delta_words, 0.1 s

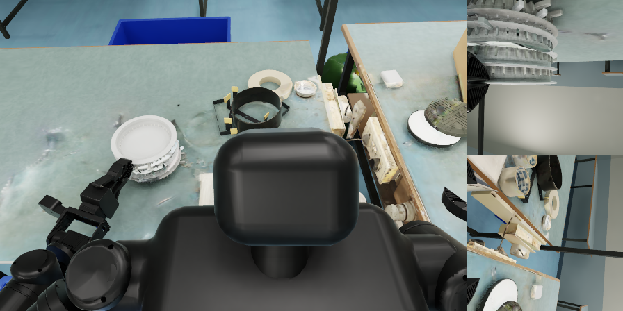R 478 625 422, -37 28 88, 91 -4 40, 94. L -299 670 519, 34 1 94, 0 -100 1, 4. Camera 769, -2 78 63, 100 3 0

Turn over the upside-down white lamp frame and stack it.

L left 5 away 2 cw 2 close 4
